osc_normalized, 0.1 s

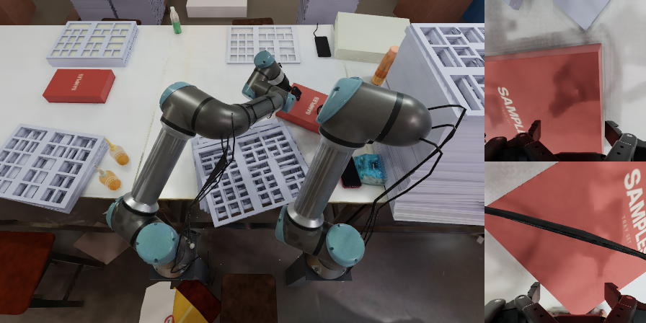R 661 -434 53, 43 -19 -88, 82 49 29, 87. L 749 -212 51, 15 -52 -84, 60 72 -34, 87. Camera -171 19 984, 51 1 -86, 1 -100 -1

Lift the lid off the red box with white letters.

[0.000, 0.000, -0.004, 0.000, 0.000, 0.000, -0.96, 0.000, 0.000, 0.000, 0.000, 0.000, 0.000, -0.96]
